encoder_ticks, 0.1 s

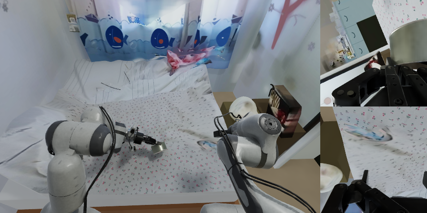R joints -4 -62 -7 -161 -2 128 -8, 354 -356 383, 47 1 -88, 1 100 2, 87. L joints -14 24 5 -129 -86 98 83, 447 -20 153, -16 -97 -21, 40 13 -91, 7. Camera -115 -17 1072, 70 -1 -71, 0 -100 1
2004,1348,1971,220,2020,3500,1960,87,1884,2325,2109,583,1066,3167,2998,7

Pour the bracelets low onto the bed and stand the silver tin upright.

2004,1348,1971,220,2020,3500,1960,87,1913,2420,2108,684,1117,3055,2855,0
